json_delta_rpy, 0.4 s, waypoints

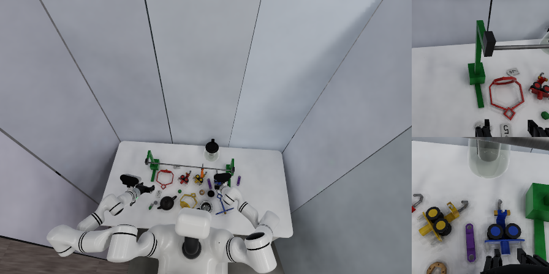R 417 -135 40, 49 10 -86, 20 -98 0, 29. L 338 296 166, 59 -17 -79, -20 -98 7, 58. Camera -103 -35 1409, 54 1 -84, 6 -100 3

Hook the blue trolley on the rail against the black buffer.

{"right": {"position": {"x": 11.1, "y": 2.7, "z": -19.8}, "rotation": {"roll": 0.0, "pitch": 0.0, "yaw": 0.1}, "grip": 0.48}, "left": {"position": {"x": 0.1, "y": -0.3, "z": 0.2}}}
